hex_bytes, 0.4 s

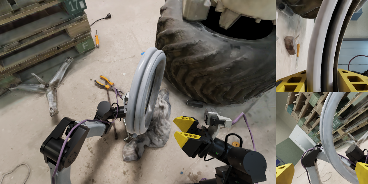R 116 447 131, -88 -20 42, 19 67 72, 78. L 19 676 287, 99 -6 10, -6 -100 4, 31. Camera 839, -1 87 50, 100 1 0

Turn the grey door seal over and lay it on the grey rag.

86C8A29B370B81575B2B67F9803801800800800D69
